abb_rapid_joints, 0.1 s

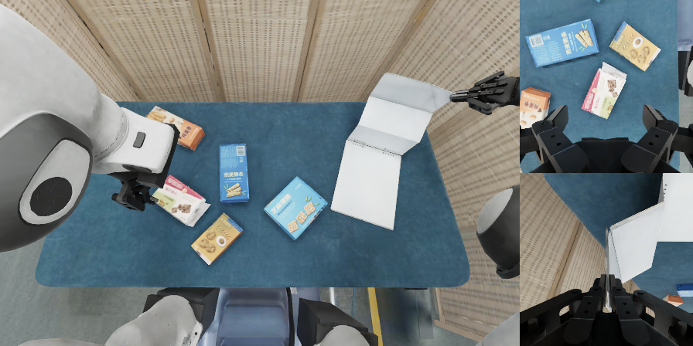R joints -9 47 -33 -70 69 95 10, 725 -472 256, 34 62 -70, -93 35 -14, 4. L joints 0 -41 0 -153 0 113 45, 336 252 329, 3 1 -100, -100 0 -3, 85. Camera 222 27 748, 35 5 -94, 15 -99 0
T_ROB_R: MoveAbsJ [-9.3,47.0,-32.9,-69.7,69.0,94.7,10.4], vmax, fine, tool0;
T_ROB_R: g_MoveTo 3.8;
T_ROB_L: MoveAbsJ [0.3,-41.4,-0.2,-152.8,0.5,113.1,45.1], vmax, fine, tool0;
T_ROB_L: g_MoveTo 84.9;

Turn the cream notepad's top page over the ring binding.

T_ROB_R: MoveAbsJ [-10.6,52.0,-31.2,-64.4,73.1,100.5,12.5], vmax, fine, tool0;
T_ROB_R: g_MoveTo 0.3;
